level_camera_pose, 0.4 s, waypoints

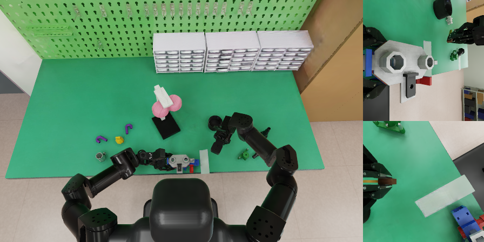R 219 1187 459, 1 100 -1, -88 1 47, 12. L -47 1222 348, 82 57 3, 3 1 -100, 56. Camera 1248, 0 89 45, 100 0 0
R555797365501600499412501547012 L488806337582557503503501400056

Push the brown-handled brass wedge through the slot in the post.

R529789337503600499401503516000 L488806337582557503503501400043
